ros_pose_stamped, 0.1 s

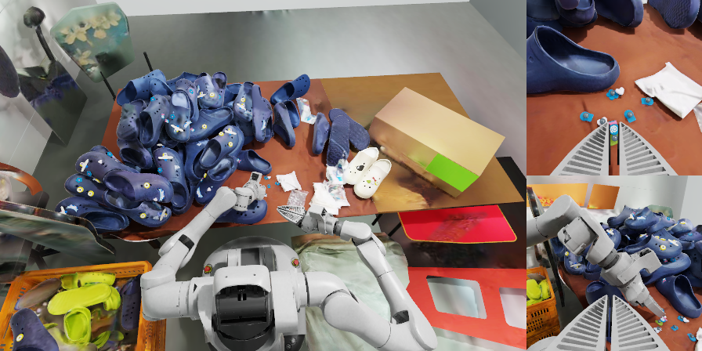R 380 -145 226, 51 82 -27, 85 -53 0, 4. L 604 -77 49, 60 -27 -76, -40 -91 1, 10. Camera -146 -40 1298, 55 -4 -84, -7 -100 -1
right_pose: {position: {x: 0.3796, y: -0.1452, z: 0.2262}, orientation: {x: -0.697, y: -0.388, z: -0.526, w: 0.295}}
right_gripper: {position: 0.0037}
left_pose: {position: {x: 0.6044, y: -0.0768, z: 0.0493}, orientation: {x: 0.917, y: -0.193, z: 0.341, w: 0.075}}
left_gripper: {position: 0.0103}

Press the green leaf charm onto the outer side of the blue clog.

right_pose: {position: {x: 0.3797, y: -0.1453, z: 0.2264}, orientation: {x: -0.697, y: -0.388, z: -0.526, w: 0.295}}
right_gripper: {position: 0.0049}
left_pose: {position: {x: 0.6050, y: -0.0766, z: 0.0460}, orientation: {x: 0.916, y: -0.193, z: 0.343, w: 0.074}}
left_gripper: {position: 0.0117}
